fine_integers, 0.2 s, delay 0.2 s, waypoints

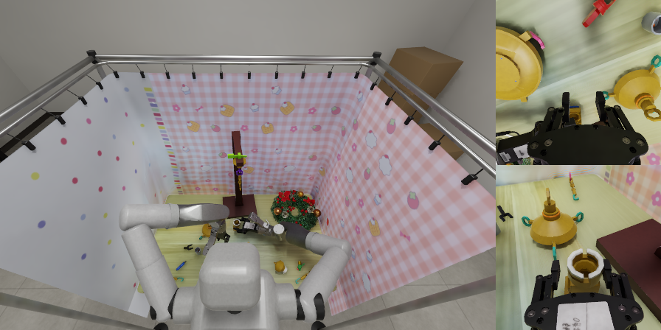R 439 21 77, 31 92 -25, 95 -32 1, 52. L 315 98 148, 0 1 -100, 37 93 1, 32. Camera -113 -31 1173, 69 0 -72, 0 -100 1
43907,2114,7669,-16535,-12012,-12957,5248,31505,9771,14828,-5970,-30795,-168,3224

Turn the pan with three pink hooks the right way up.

44203,-4891,12645,-15131,-13455,-12677,5363,31487,9767,14814,-6044,-30796,-46,3272
